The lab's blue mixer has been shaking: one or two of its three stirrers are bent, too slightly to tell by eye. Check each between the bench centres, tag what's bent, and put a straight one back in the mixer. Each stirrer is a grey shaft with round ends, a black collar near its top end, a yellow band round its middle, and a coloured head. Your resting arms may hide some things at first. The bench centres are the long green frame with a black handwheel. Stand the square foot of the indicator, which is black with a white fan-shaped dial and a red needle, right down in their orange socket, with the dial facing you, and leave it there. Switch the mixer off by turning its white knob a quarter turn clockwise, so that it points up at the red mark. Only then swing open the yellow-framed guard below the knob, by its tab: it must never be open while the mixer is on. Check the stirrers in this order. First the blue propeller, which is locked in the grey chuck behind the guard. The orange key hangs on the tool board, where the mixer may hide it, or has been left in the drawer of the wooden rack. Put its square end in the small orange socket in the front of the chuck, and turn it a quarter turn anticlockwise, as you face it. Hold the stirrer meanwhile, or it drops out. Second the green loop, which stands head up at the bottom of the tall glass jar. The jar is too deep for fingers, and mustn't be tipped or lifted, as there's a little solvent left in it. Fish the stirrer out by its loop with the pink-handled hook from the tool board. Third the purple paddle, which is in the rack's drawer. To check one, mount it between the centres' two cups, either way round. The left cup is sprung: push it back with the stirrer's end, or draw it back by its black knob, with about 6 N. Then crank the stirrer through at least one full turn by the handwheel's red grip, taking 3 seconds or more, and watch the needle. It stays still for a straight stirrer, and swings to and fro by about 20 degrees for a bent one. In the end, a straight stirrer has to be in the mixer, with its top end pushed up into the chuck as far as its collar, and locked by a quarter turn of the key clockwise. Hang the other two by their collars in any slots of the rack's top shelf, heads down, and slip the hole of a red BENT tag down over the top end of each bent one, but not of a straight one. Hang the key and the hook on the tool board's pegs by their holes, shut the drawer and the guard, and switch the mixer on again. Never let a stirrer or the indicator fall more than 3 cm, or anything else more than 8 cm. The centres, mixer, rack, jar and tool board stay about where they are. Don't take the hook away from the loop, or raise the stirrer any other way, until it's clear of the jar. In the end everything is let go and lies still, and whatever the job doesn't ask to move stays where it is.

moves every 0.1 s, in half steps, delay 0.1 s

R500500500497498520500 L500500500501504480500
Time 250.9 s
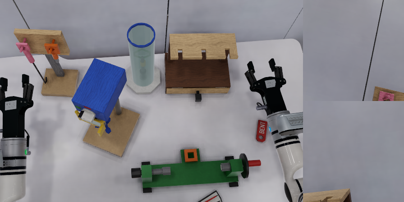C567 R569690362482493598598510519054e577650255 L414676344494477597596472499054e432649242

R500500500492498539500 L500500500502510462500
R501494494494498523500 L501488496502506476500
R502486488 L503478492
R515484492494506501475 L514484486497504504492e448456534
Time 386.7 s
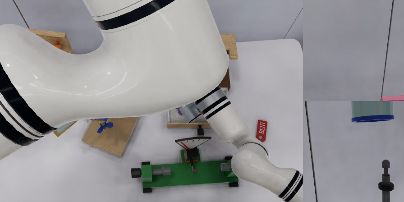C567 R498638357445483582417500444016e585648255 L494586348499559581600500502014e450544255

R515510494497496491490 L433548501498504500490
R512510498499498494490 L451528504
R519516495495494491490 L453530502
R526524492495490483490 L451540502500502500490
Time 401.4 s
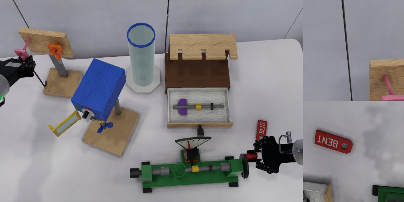C567 R561711304449585514506520402016e622611252 L418680360512560579599501485014e399598253

R498520502500500500495 L504500501
R498520500500500500495 L504500501
R499520496500500500505 L504500501
R497518491
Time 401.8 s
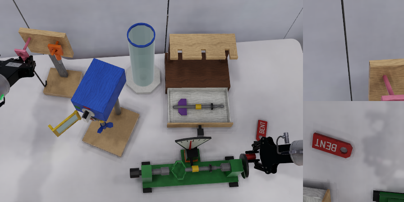C567 R561715304449585514506520402016e621614252 L419680360512560579599501485014e399598253

R498516489
R498516486
R499514484
R499510482
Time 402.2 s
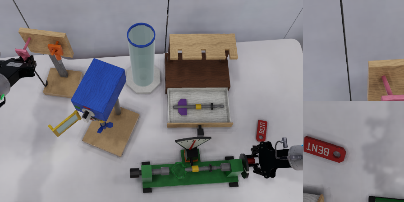C567 R561718301449585514506520402016e621616251 L419680360512560579599500485014e399598253

R499506482
R499504480e506508479
R499500480e508504479
R500498476
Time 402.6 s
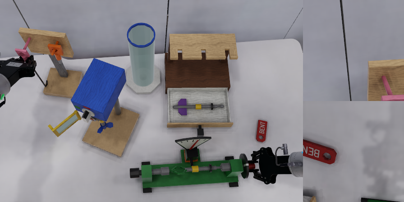C567 R561720298449585515506520402016e622616248 L419680360512560579599500485014e399598253

R500492478
R499488480
R501486484
R500484486
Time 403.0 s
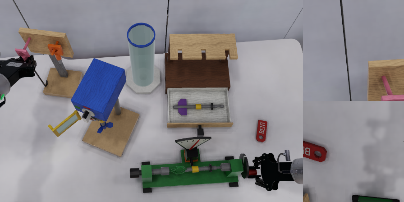C567 R562718294449585514506520402016e623615245 L419680360512560579599500485014e399598253

R499490492
R499490494
R499486494
R499486496
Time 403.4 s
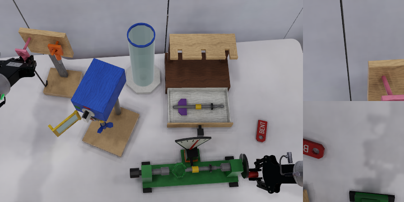C567 R562716292449585515506520402016e624613244 L419680360512560579599500485014e399598253

R498486498
R498484498
R498484500
R498490500
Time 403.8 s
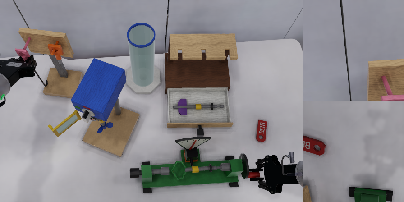C567 R562713292449585514506520402016e625610244 L419680360512560579599500485014e399598253

R498496500
hold
hold
R498490502
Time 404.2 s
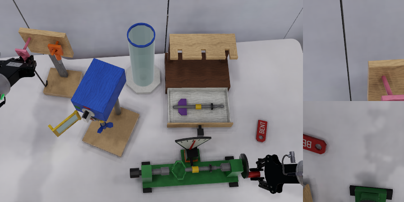C567 R562713292449585515506520402016e625610244 L419680360512560579599500485014e399598253

R497482506 L500500502
R496480510 L501500504
R498482512 L503500507
R497484516 L503500507
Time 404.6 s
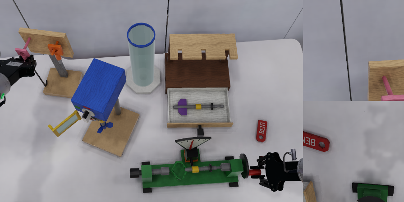C567 R562710293449585514505520402016e626608245 L419680360512560579599501485014e399598253

R497486518 L503502507
R497490520 L501502506
R496492522 L503502507
R496496524 L501500504
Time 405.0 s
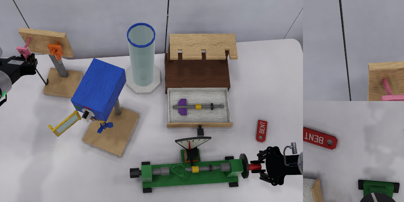C567 R561708296449585514506520402016e625607247 L419680361512560579599501485014e400598254

R496500524
R496506522
R497508520
R497512518
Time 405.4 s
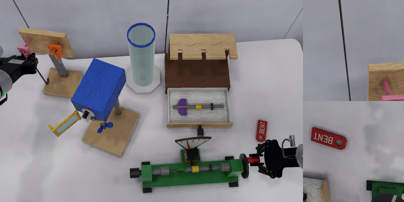C567 R561708301449585515506520402016e624609249 L419680362512560579599501485014e400598255

R497514516
R496516512
R496518510
R497520506
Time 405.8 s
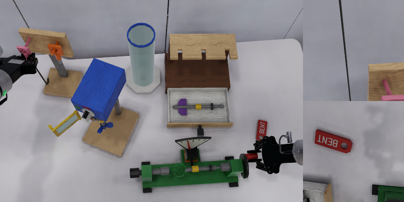C567 R561711303449585515505520402016e622612251 L419680362512560579599501485014e400598255

R498520502
R498520498e495524493
R499520496e495524491
R498520489
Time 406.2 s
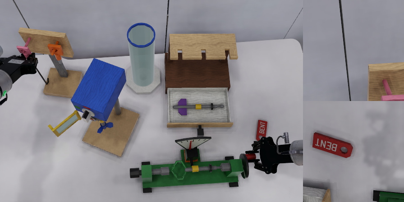C567 R561715304449585514506520402016e621615251 L419680362512560579599500485014e400598255

R498518488
R499512492
R499504496
R498500500500500500514
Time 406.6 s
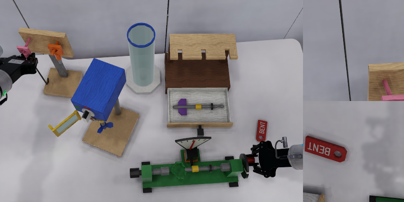C567 R561718302449585514506520402016e620618250 L419680362512560579599500485014e400598255

R498500500500500500513
R498500500500500500509
hold
hold
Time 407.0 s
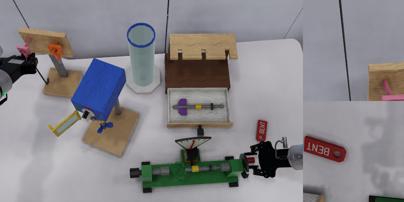C567 R561718302449585514506520402027e621617250 L419680362512560579599500485014e400598255

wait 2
R509476495
R518452491
R514438486
R503434480
R499438484
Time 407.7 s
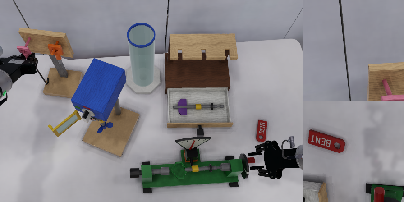C567 R561708299448584514505519402027e624611248 L419680362512560579599500485014e400598255

R482452487e510468487
R460458483e505476497
R442482482
R436502494
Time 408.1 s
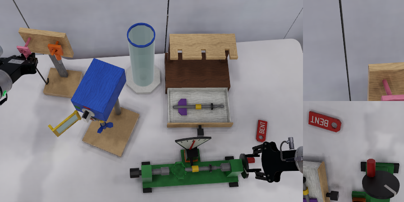C567 R555699296449585514504519402027e626604247 L419680362512560579599500485014e400598255

R435504500504496501500
R431504501504494501500
R435508500
R437506500504496501500
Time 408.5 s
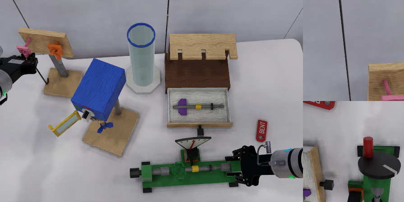C567 R543701294450585514505519402027e622606254 L419680362512560579599500485014e400598255

R452504498
R464506498e486528510
R474512500e487530506
R478514498
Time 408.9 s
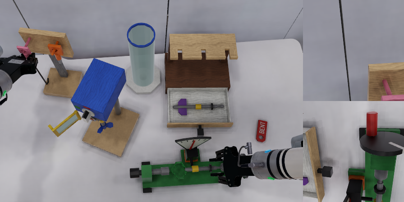C567 R534702294449585515506520402027e619610258 L419680362512560579599500485014e400598255

R484512499
R486508502
R488508502
R488510502
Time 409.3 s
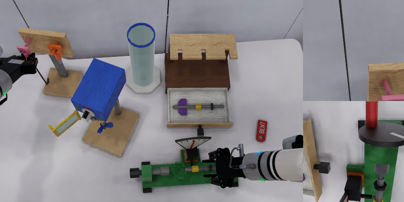C567 R530704294449585514506520402027e617614259 L419680362512560579599500485014e400598255

R488510500
R492506501
R498504502
hold
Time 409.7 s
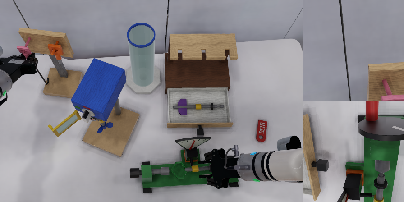C567 R528705294449585514506520402027e615616260 L419680362512560579599500485014e401598255

hold
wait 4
R494508501 L501500504
R489516502 L501502506
R479526505501500496500 L504502511
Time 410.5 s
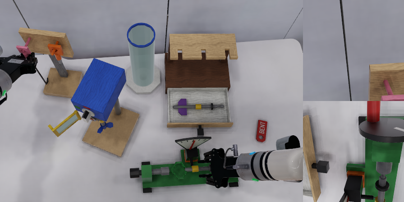C567 R528707294449585514506520402027e614617261 L419680362512560579599501485014e401598255

R472536508501502494500 L506504513
R473526504 L508502515
R482516499 L508504513
R492508501500500500479 L507506507
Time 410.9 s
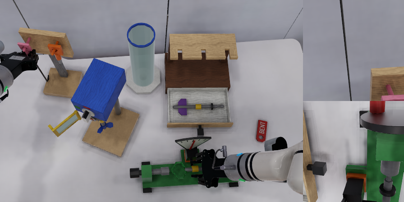C567 R524712295452586515506521402027e610623263 L419681365512560579599501485014e402599257

R496502499500500500479 L506506503
R500500500500500500488 L504504501
R500500500498500500492
R492500499498500500492
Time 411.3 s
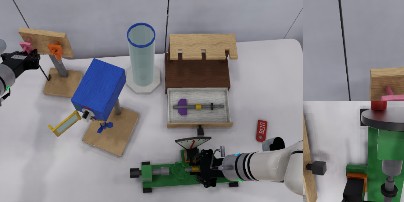C567 R523713296452586515506521402016e609624263 L420682366512560579599500485014e403600258

R486500498500500500492
R480500497
R478498496
R484494497500500498490
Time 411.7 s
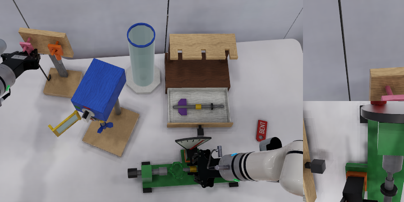C567 R522714296453587515506520402016e607624264 L420682366512560579599500485014e403600258

R488492498501498494490
R490488498502498488490
R490484496501498484490
R494482497501496482490
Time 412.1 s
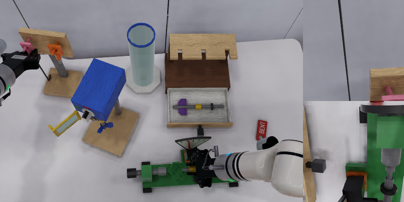C567 R522713296460590516507520402016e604624267 L420682366512560579599500485014e403600258

R498482498503496484490
R516484501502498488490
R528486501501498494490
R526488500501498496490
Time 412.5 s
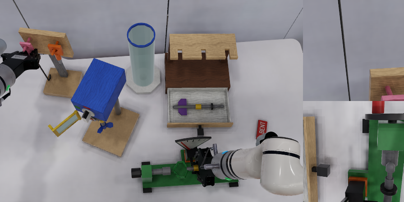C567 R525710296471594516510520403016e600622272 L420682366512560579599500485014e403600258

R524494500
R514480500
R506462501
R506444511507494495490
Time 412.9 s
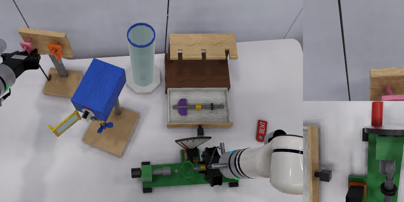C567 R529707296472595516511520403016e603618272 L420682366512560579599500485014e403600258

R513434520513486492490
R511444520513486494490
R515446523513486492490
R516438525516482488490
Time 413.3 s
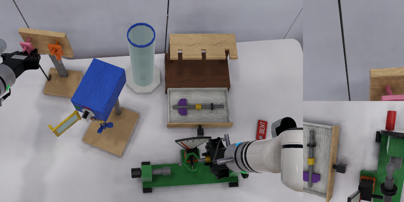C567 R531696299475595521520526406016e604610275 L420682366512560579599500485014e403600258

R514440527516484490490
R517446531518482489490
R522444538520478487490
R514458529515486492490
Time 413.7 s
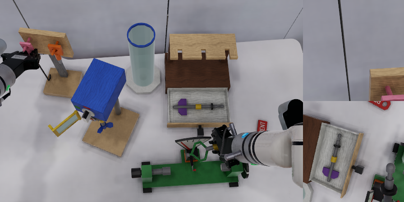C567 R534684304479593529535535413016e604601277 L420682366512560579599500485014e403600258

R518472537516486490490e505486497
R522478550521478485490
R528492565523480485490
R527506567522480487490
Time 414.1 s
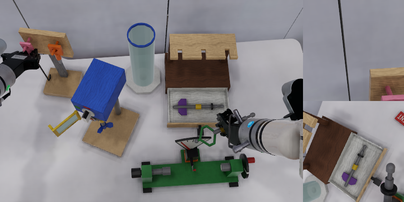C567 R538679314482590539550542425016e605597277 L420682366512560579599500485014e403600258

R519506548515488492490
R519516544511492492490
R520526554514486488490
R520528552514486490490
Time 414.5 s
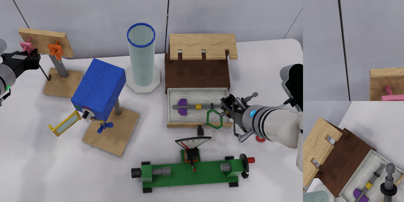C567 R542681325485587548562546436016e606599276 L420682366512560579599500485014e403600258

R516528551516486488490
R519532558519484485490
R510522540514488490490
R506520537514488488490
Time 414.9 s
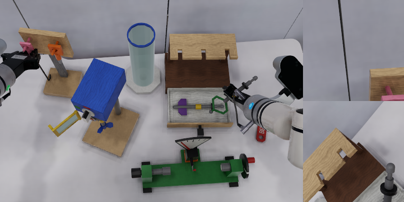C567 R546687337487582557573546449016e605603276 L420682366512560579599500485014e403600258

R508524548517484481490
R507522546520484477490
R499514540520484477490
R494510534520484475490
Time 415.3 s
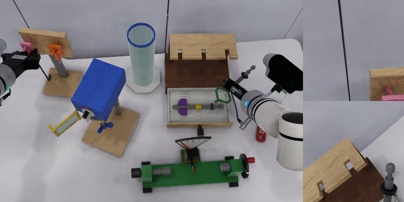C567 R549691346493575566584540463016e601608277 L420682366512560579599500485014e403600258

R493506529521486473490
R490506525519486473490
R488504524519486473490
R490504525521488473490
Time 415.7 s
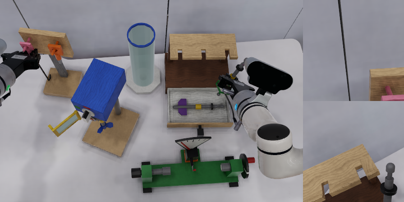C567 R549693352500566575594526477016e595614279 L420682366512560579599500485014e403600258

R490502523518488477490
R490502514511492484490
R494502513510494487490
R494502513510492486490
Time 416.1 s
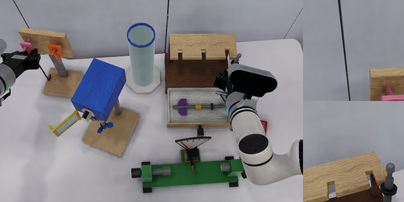C567 R548693356504556583598513486016e588618281 L420682366512560579599500485014e403600258

R496504512510494486490
R496502512508494487490
R494502509508494489490
R496500510508496489490
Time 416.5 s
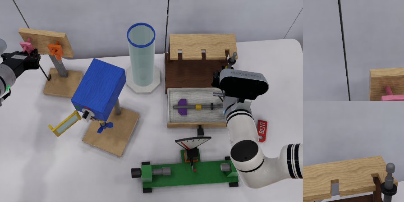C567 R547694359506550586600503491016e585621281 L420682366512560579599500485014e403600258

R495500503505498495490
R496500501
hold
hold
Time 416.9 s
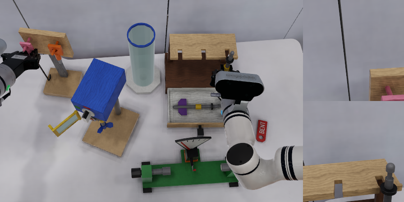C567 R547694360506547588600500493016e583623281 L420682366512560579599500485014e403600258

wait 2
R500502502
R501502504502500500490
R501502508506500499490
R501504508508500499490
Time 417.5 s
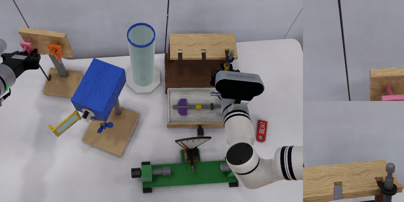C567 R547694361506546589600500493016e583623280 L420682366512560579599500485014e403600258

R498506510
R500504512502500498490
R500502514
R496500513
